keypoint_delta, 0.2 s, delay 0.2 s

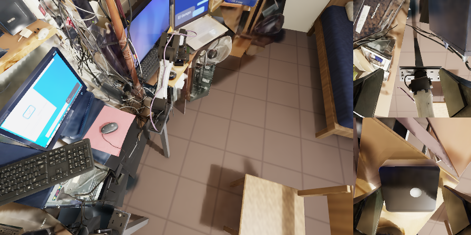R 22 926 968, 1 92 39, 100 1 -4, 87. L -471 580 -111, -44 89 13, 29 0 96, 87. Camera 885, 0 89 47, 100 0 0

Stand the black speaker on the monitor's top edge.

R500501502498498502498498504
